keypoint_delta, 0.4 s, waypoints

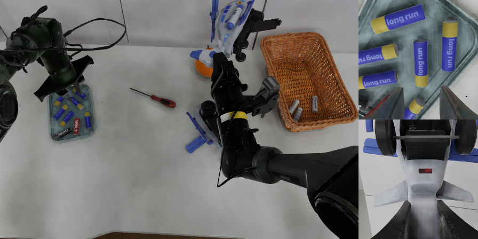R 86 523 432, -16 -6 99, 9 99 8, 16. L -283 697 461, 0 100 -2, 67 2 74, 29. Camera 761, 0 88 48, 100 0 0

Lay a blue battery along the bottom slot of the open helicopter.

R466506464430545479444507481 L501500499497500499502501506
